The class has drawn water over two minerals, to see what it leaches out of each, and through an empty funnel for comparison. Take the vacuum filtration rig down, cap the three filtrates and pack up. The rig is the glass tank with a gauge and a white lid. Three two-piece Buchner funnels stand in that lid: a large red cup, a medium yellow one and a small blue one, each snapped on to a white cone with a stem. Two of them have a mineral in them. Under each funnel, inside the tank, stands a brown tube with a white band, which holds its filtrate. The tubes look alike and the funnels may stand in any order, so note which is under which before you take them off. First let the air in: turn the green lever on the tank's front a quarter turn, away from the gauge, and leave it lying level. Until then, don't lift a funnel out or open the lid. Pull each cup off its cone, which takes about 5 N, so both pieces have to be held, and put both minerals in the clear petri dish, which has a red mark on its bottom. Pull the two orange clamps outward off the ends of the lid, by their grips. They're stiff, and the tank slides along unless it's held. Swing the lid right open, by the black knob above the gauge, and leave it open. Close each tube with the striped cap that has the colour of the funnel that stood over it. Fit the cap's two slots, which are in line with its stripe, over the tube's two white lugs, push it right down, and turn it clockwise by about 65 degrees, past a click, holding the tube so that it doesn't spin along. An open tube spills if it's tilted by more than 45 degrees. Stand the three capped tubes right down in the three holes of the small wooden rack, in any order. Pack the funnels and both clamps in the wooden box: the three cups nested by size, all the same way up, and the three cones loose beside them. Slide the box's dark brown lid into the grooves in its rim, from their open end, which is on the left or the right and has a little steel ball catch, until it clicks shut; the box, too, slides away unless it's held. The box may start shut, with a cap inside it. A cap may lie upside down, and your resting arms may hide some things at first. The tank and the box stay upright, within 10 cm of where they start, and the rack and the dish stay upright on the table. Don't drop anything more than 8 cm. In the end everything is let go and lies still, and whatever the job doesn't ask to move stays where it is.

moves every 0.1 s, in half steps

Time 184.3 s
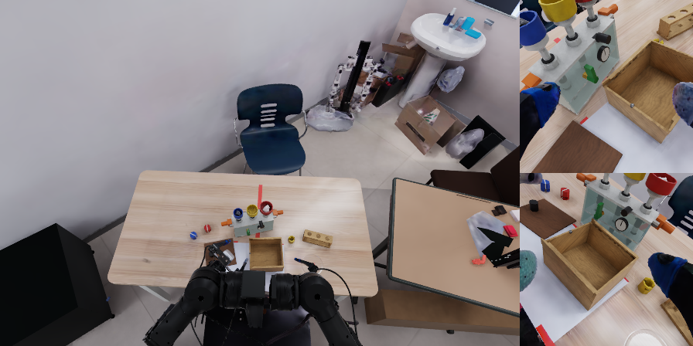C557 R527782324432523570566476571093e569734247 L482784343562530572571516432093e429745261

L483488513494490500460
L463472528488480501460
L453482568478460501460
L451506602468446501460
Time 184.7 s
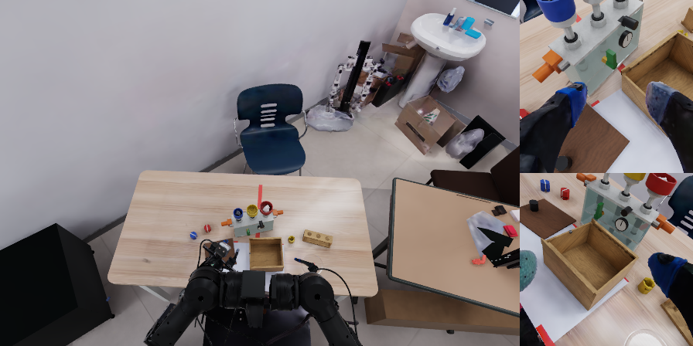C557 R527782324432523570566476571093e569734247 L474785350545545577584508446041e431748262

L495528614470442499460
L543544606472446499467
L597552568474454497483
L620540543480460497500
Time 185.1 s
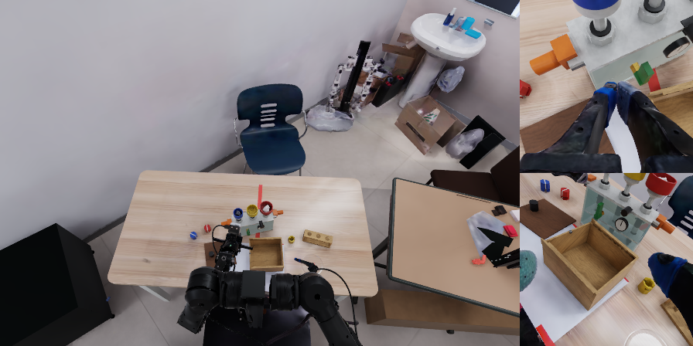C557 R527782324432523570566476571093e569734247 L482796365514563577598502481000e449766277

L613526515486474495500
L586514504492484496500
L542504502498492498500e527506521
L514498505e501502516
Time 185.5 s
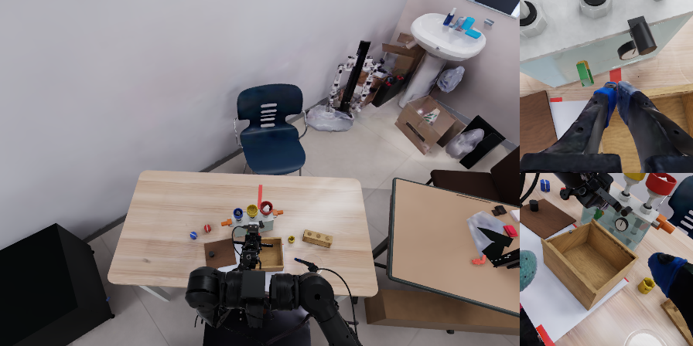C557 R527782324432523570566476571093e569734247 L497799365508567574600499491000e463769282

L496494508
L492496508
L494496506
L494496506
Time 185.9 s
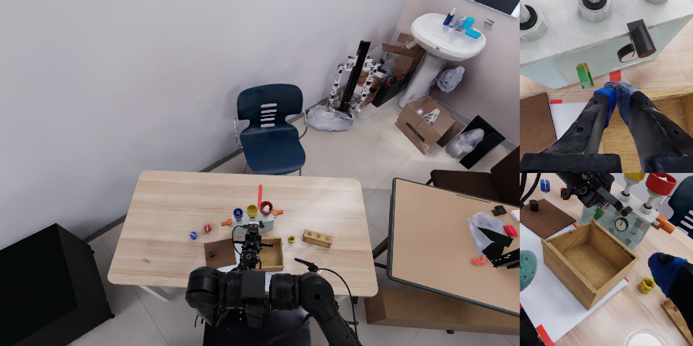C557 R527782324432523570566476571093e569734247 L497799365508567574600499491000e462769283

L496498504
L498498502
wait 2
L498506510
L499514518
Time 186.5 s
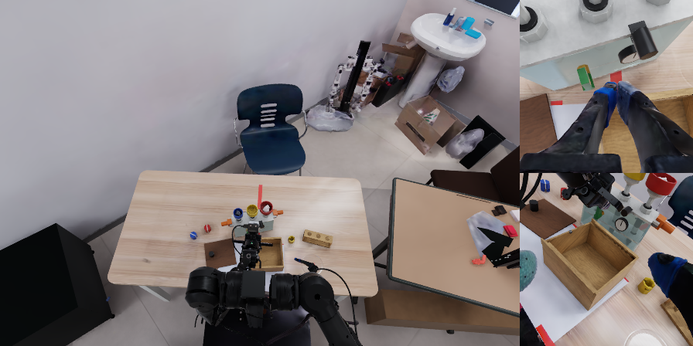C557 R527782324432523570566476571093e569734247 L497800366507567574600499491000e462770284

L501526530
L502534538
L499528532
L497518520e491502524
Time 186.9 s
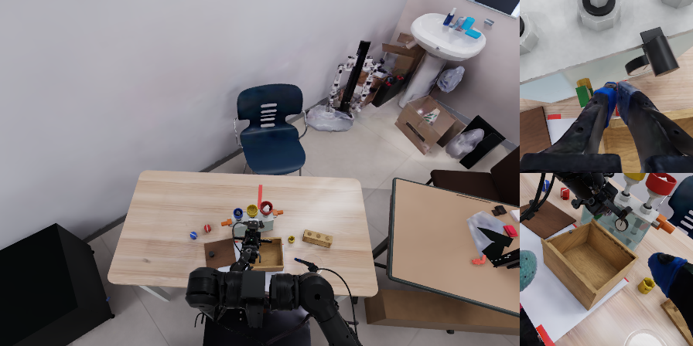C557 R527782324432523570566476571093e569734247 L496806372507567574600499491000e462770288

L486502507e477500513
L472492499
L466492492
L463498490
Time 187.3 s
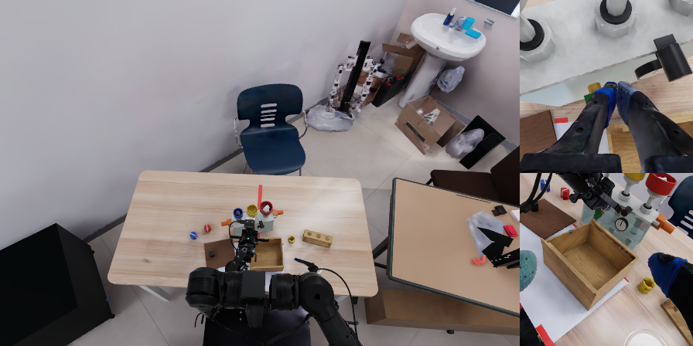C557 R527782324432523570566476571093e569734247 L492804372509566574599498490000e458770289

L457510488
L459516488
L465524488
L469532487
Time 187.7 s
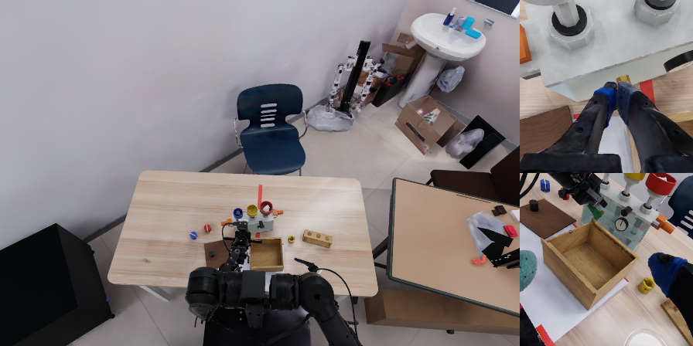C557 R527782324432523570566476571093e569734247 L486806372508565575600499490000e454769286

L479532489
L485528489
L498516490
L500512490
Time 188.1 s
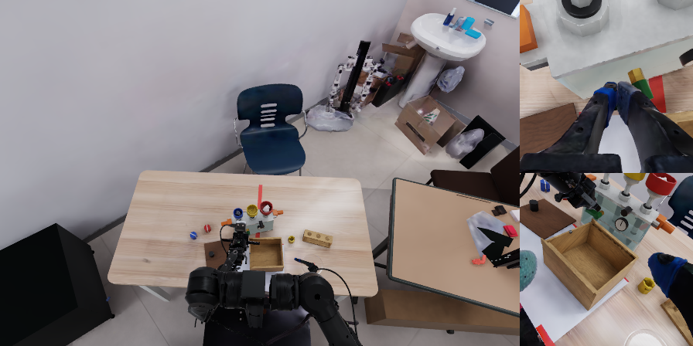C557 R527782324432523570566476571093e569734247 L484809371507566575600499491000e453769285

L499494486
L499478478
L501468478
L501468480
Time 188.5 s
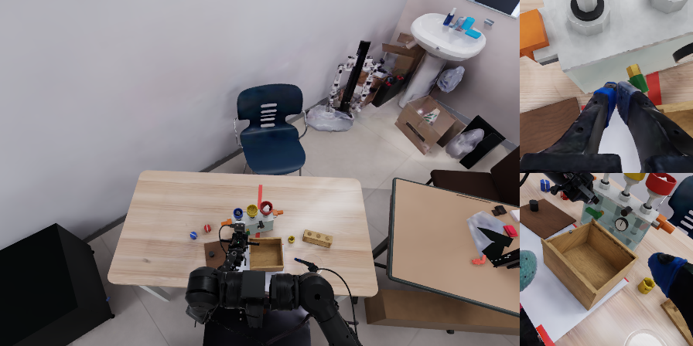C557 R527782324432523570566476571093e569734247 L483805369508566574600499491000e452768283

L499484486
L500496490
L500504492
L500504494
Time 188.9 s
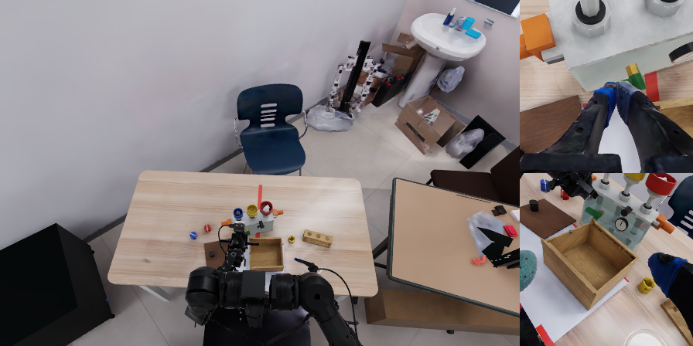C557 R527782324432523570566476571093e569734247 L483803368508566575600499491000e451768282

L500504494
L500504494
L500502496
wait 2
R495504520498504502500 L502502492502512500500
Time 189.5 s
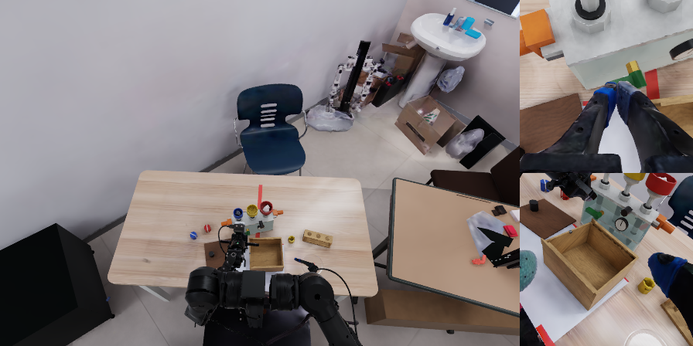C557 R527782324433523570566476571093e568736247 L483803367508566574599499490000e450767282

R490508540496506504500 L501504486504524498500
R480512579496512510460 L493504468510544494516
R473516605495516512460 L482502457514558491516
R469516619495516512460 L460496448514562495512
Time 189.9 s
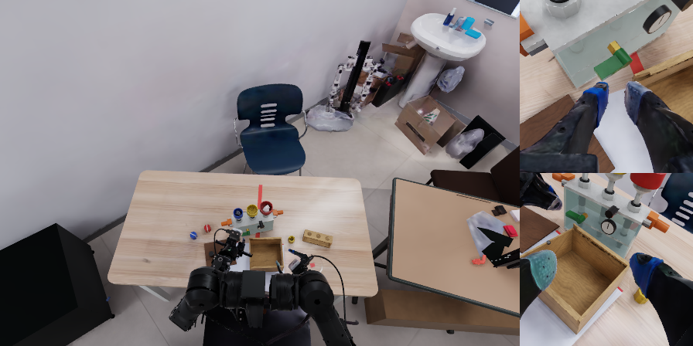C557 R524785340438523575574483566055e564748254 L482803360537560571590496457014e437761278

R469514619495516512464 L450488448514562493500
R469516619495518514476 L434464463516562493500
R469516617495518514490 L421450474514562495500
R469518617495516512500 L426436499514548497500
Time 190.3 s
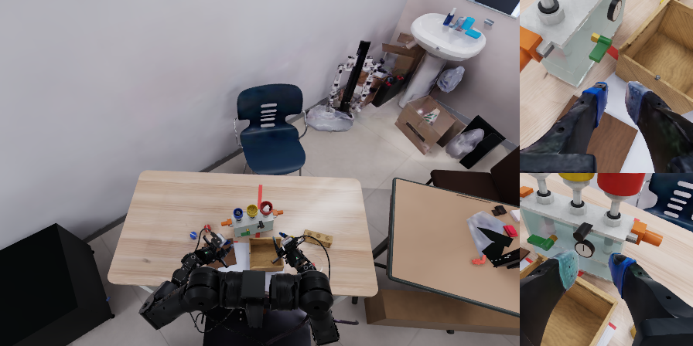C557 R518789363446521581582493557026e555763269 L471795353569550553562497422015e420746279

R469516617495516512500 L437438513510536500500
R476512593494514510500 L467460516506518498500e468452537
R481510567496510508500 L481480517504504500500e477464529
R491508532496504504500e497504532 L496498502
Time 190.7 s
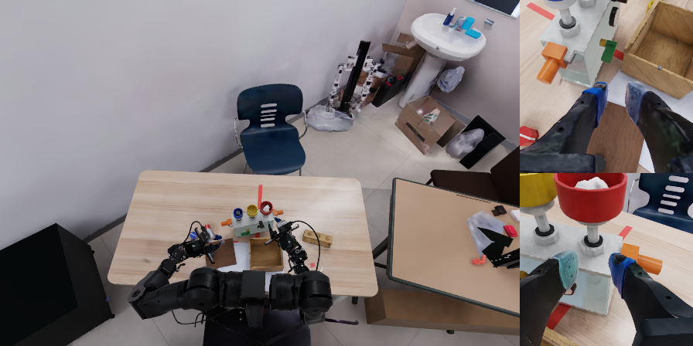C557 R514791379451520585587499550026e547768282 L465789354575548546553500415015e413737285

R494504510e509500514 L500496504
L500494506
L500496504
L500496504
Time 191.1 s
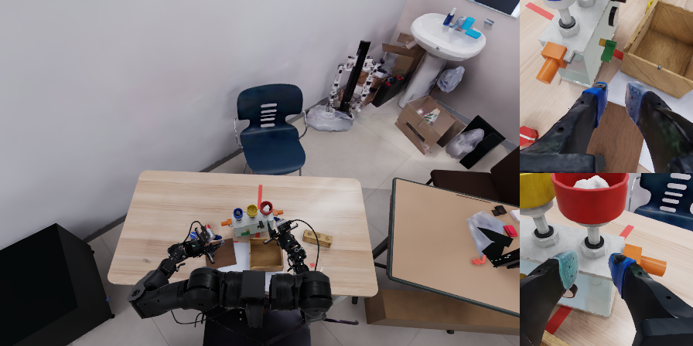C557 R514792380451521585587501550026e548768284 L465789355575548546552499415015e413737285

L500496504
hold
hold
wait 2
R494502508
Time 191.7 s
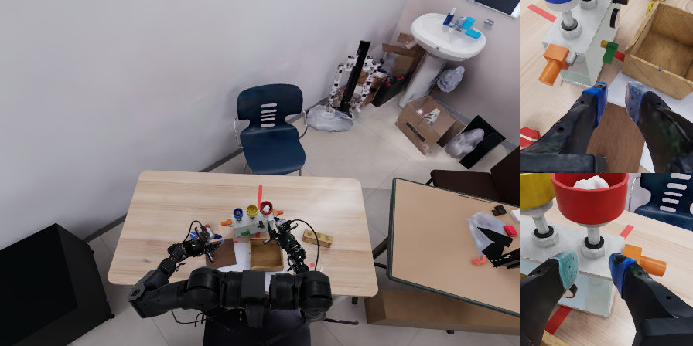C557 R513791380451521585587501550026e548768284 L464789355575548546552500415015e413737285

R489506519
R481510531
R474512539
R478508535
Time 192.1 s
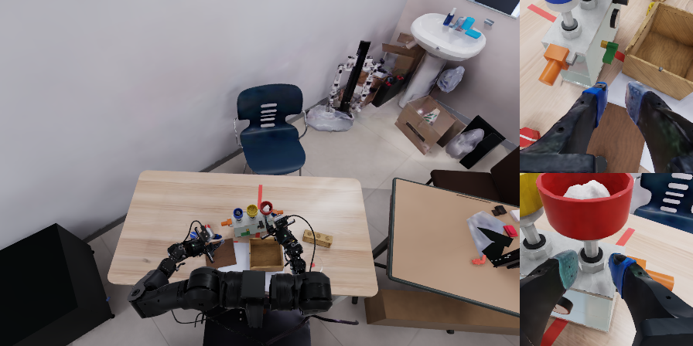C557 R510793386451521585587500550026e546769290 L464789355575547546553500415015e413737285

R483506525e503498532
R492504510e513498517
R498504502
R502504500
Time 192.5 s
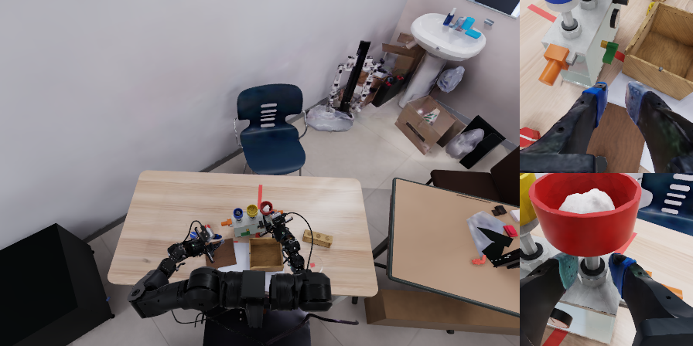C557 R509793388451521585587501550026e547769293 L464789355575547546553500415015e413737285

hold
R500500500502500500475
R500500500502500500475
R500502500500500500487
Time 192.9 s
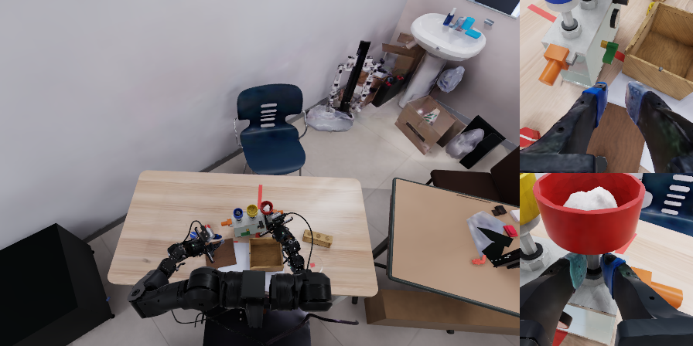C557 R509793388451521585587501550012e547769293 L464789355575547546552500415015e413737285

R500500500500500500489
R500500500500500500489
R500500500500500500489
hold
R500498500
R502490498
R502482498
R500474500
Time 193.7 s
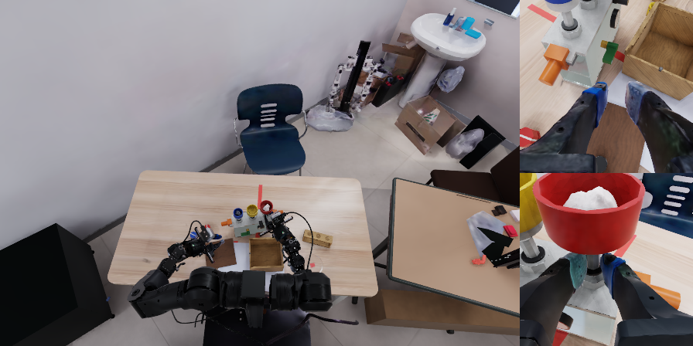C557 R509792388451521584586500550012e547768293 L464789355575547546553500415015e413737285

R500474500e516498499
R500466500e518498497
R500462498
R498450498
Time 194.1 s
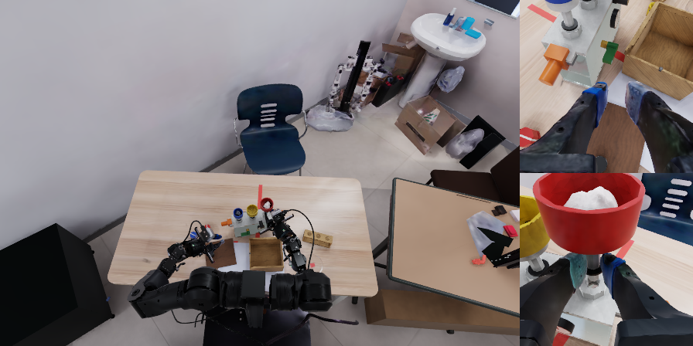C557 R509786388451521584586500550012e550768293 L464789355575547546553500415015e413737285

R500446498
R527474483502496492490
R557502467501490484490
R588534448497486472490
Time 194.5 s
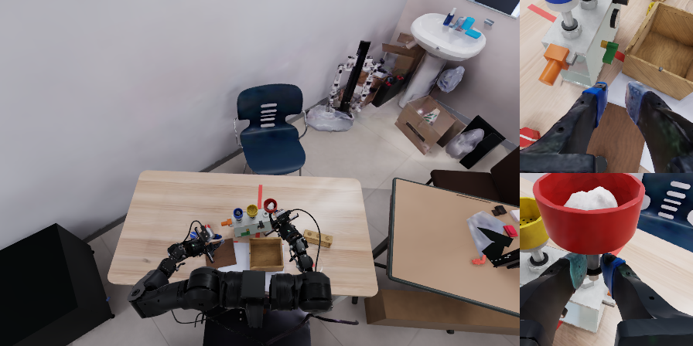C557 R515783384449526582584493554012e557766289 L464789355575547546553500415015e413737285

R599540437497482468490
R607542433498480466490
R607544431498480466490
R605544431496480466490
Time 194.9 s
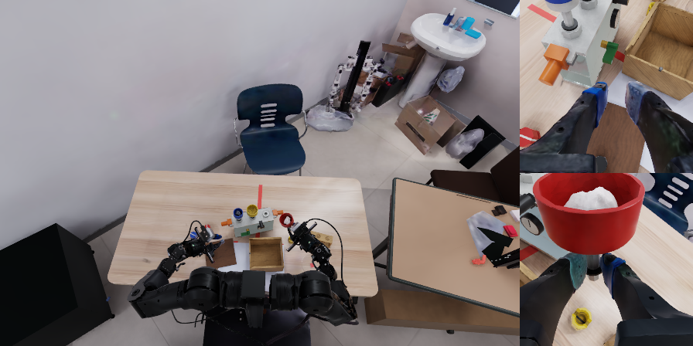C557 R536791371445539574571476566012e573757281 L464789355575547546553500415015e413737285

R607548431494480464490
R609546431496482464490e569424483
R609546431496482466490e560424491
R607550429494480464490
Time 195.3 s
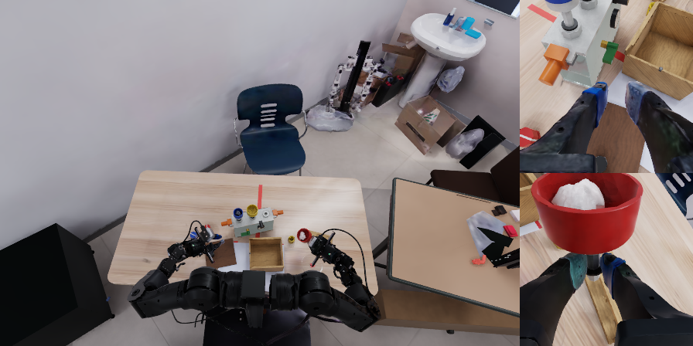C557 R557800358447553566554461575012e585744278 L464789355575547546553500415015e413737285

R603554425492480464490
R605550427494480466490
R607548429494480466490
R593548440496484458490
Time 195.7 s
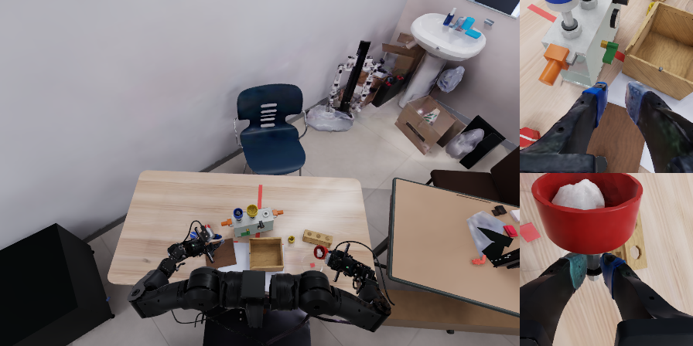C557 R578809345454568558531452582012e589737277 L464789355575547546553500415015e413737285

R576546453500488452490
R535540472506494446490
R509536488511498437490
R482516497515496437490
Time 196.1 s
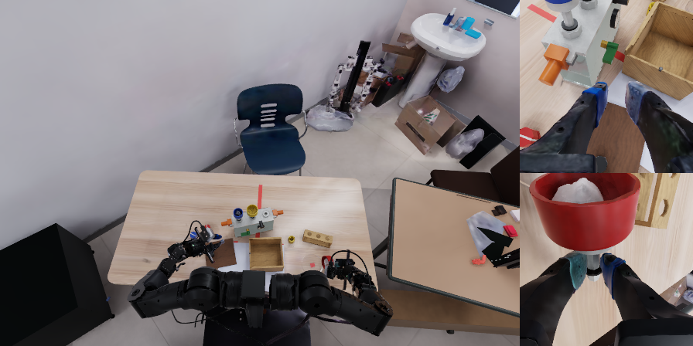C557 R587817341485579560504440580012e589735275 L464789355575547546553500415015e413737285

R476502499515498437490
R474496493512498447490
R472490495510498456490
R478486497510500458490
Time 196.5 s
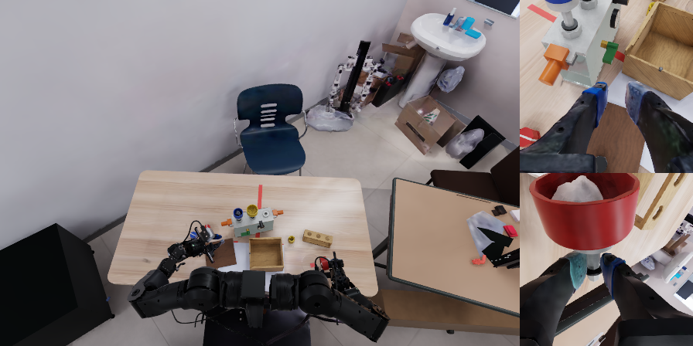C557 R584816340515573566478437574012e587737271 L464789355575547546553500415015e413737285

R476484497510500462490
R476480501510500463490
R476480501510500462490
R474482499510500462490
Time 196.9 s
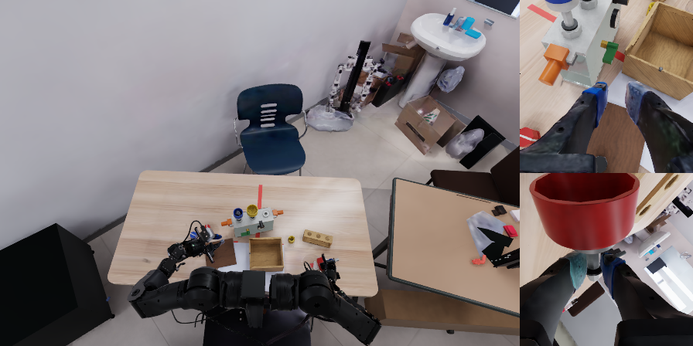C557 R581812339535561571460441570012e583743269 L464789355575547546553500415015e413737285

R474486495508500462490
R480488497507500470490
R484492499505500478490
R494496500503500488490
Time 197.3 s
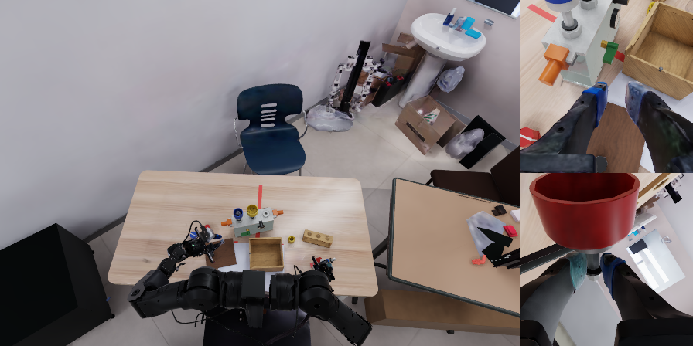C557 R577810339545551573449447568012e578748268 L464789355575547546553500415015e413737285

hold
hold
hold
hold
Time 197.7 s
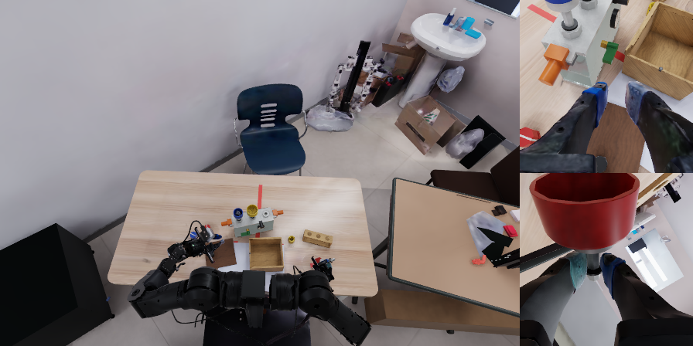C557 R577810339546550573448448568012e578749268 L464789355575547546553500415015e413737286

hold
hold
R482494503499500512490 L522494499500504498500
R462490506495500526490 L544486498500510496500
R427480513494500548490 L584470496500520492500
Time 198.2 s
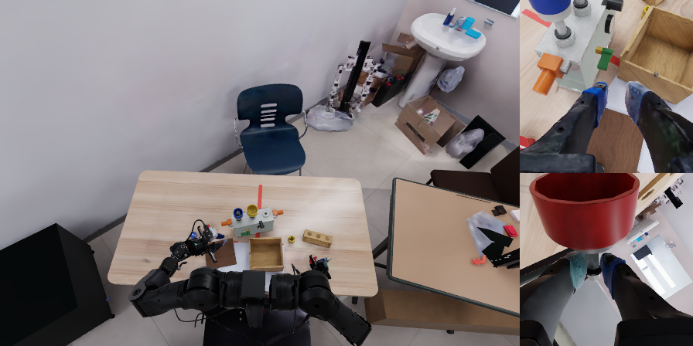C557 R571810339539557572456443569012e578748268 L469787355577547542549498413015e414739287

R409472518493500562490 L612460497500526490500e512528540
R393464525493500568490 L626450498501528486500e516534553
R395462525493500568490 L622450501501528488500
R393462525493500568490 L602456503502522490500
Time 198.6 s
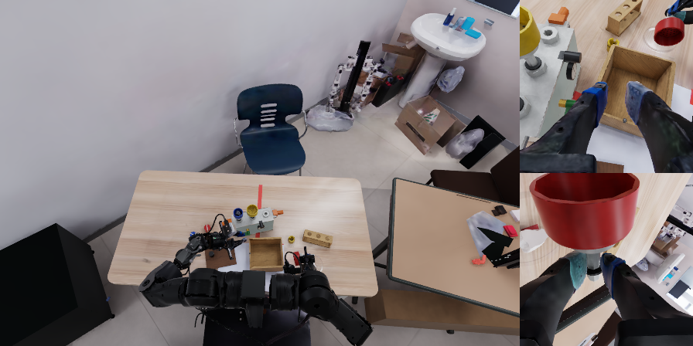C557 R551804343509574567486435574012e578748268 L491780354586542528533494406015e417745295

R393460527493500568490 L584462502504518492500
R393462527493502570490 L546480500502510496500e508504534
R395460527495502570490 L520488499502506496500e495488524
R397462525493502568490e483526523
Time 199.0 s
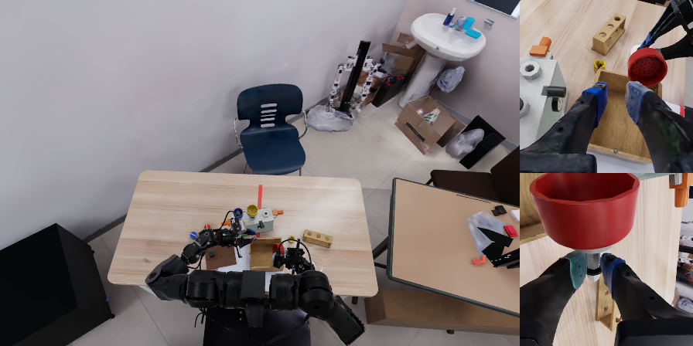C557 R532799346477574563514439578012e574753269 L500776354590539521526493404015e420748301

R397464523493500568490e481528529
R417472520494500552490
R441482513496500538490
R470490507499500520490 Le492486510
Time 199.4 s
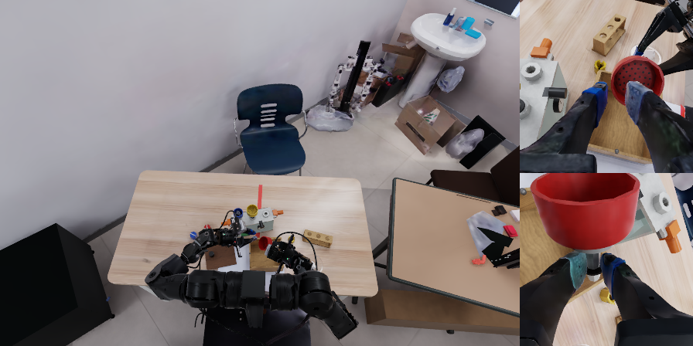C557 R516793350451563560536451580012e570758273 L500776354590539521526494404015e420747301

R490496500498500508490e504498506 Le492486510
Re508496506
hold
hold
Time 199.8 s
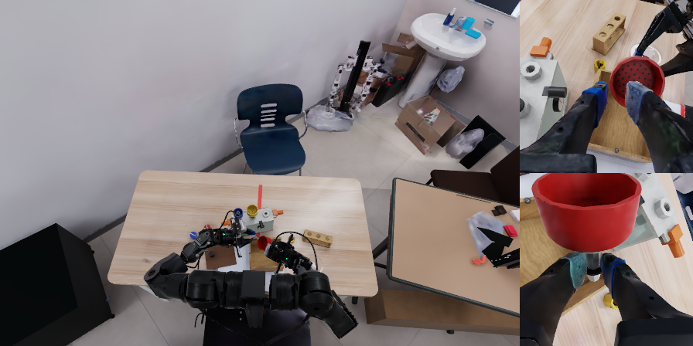C557 R514793350449562559537454580012e570758274 L500776354590539521525494403015e419746302

hold
L506510504498500498500
L512518505496502498500
L524530507494502498500
L534536506496502498500
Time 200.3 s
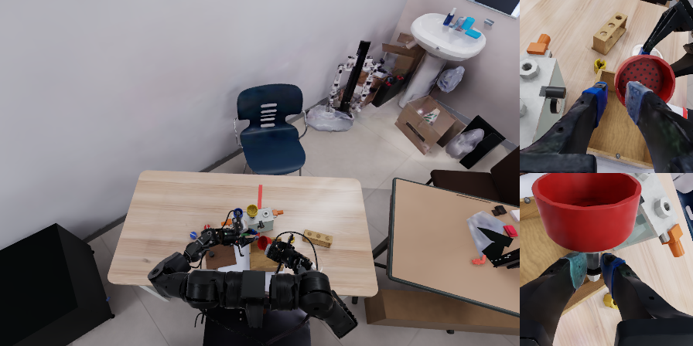C557 R514793350449562559537454580012e570758274 L502780356590539521526491404015e421748304

Re512494509 L530532505e517512525
Re515494511 L522522503e509500524
L510510504
L504502504
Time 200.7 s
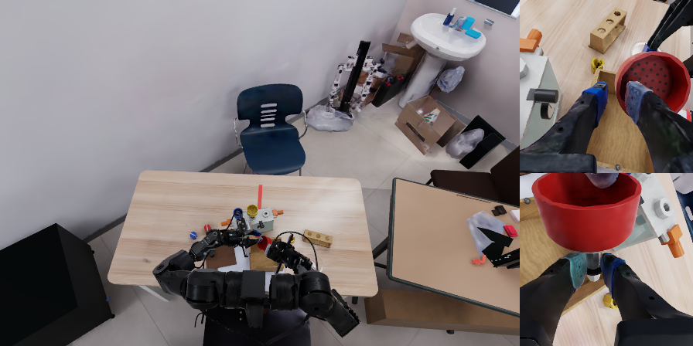C557 R514793350449562559537454580012e572757275 L505784356590539520525490404015e423750307

L504498500502500498485
L502498500502500498485
R500502500 L500498500500500500494e492486510
R502504500 L498498498e491482512
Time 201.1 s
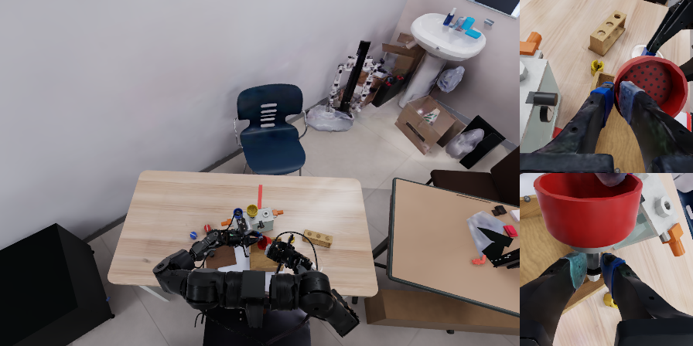C557 R515793350449562559537454581012e572757275 L506784356590538520525490404004e423749308

R508508502 L488488497
R516514505502500498490 L482482497
R529518519496502500490e517492517 L482482495500500510496
R540520534490504500490 L486486493499500518496
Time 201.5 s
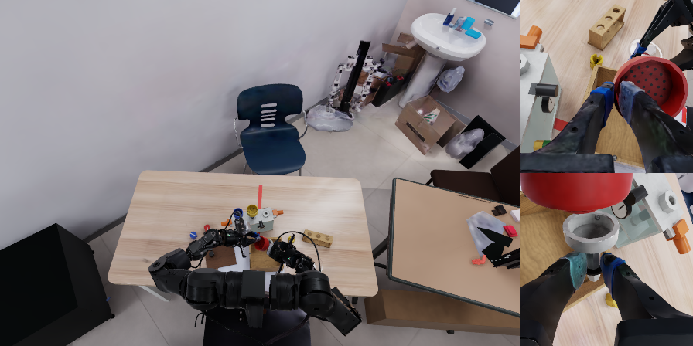C557 R517795352447562558538456582012e574756277 L503783355588543519526489404004e421746309

R561502559477506517490 L513512485494500540496
R583496574463510532490 L537538480491498562496
R611504529463514530490e555452532 L571552471489502567496
R614518463465514530490e570422493 L587560468489504567496
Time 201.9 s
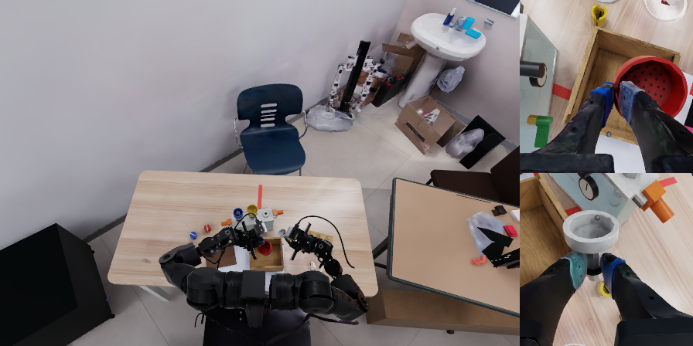C557 R532794359436561548549484586012e580751284 L509792352560578517533495406004e429749317

R605528429469506519490 L573556475490504554496
R591524434475504513490 L555546484494502538496
R555506470490504506490 L524534495499500520496
R528504491e520464509 L512522495500502506496e526522489
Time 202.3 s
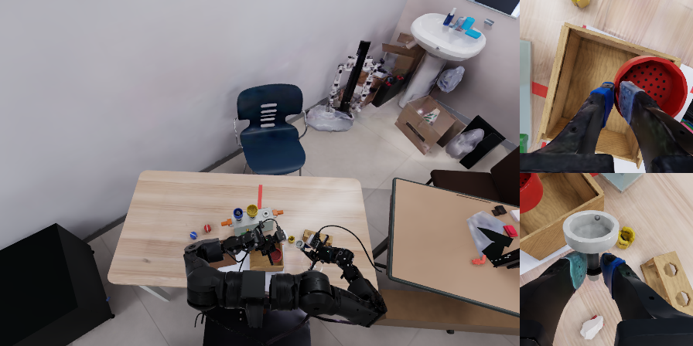C557 R546798349432561541552500585012e588740281 L517801349540591514532500405004e445754326

R504500500e515476513 L502510500e509518484
R504502498 L504506494
L504502494
L502500496
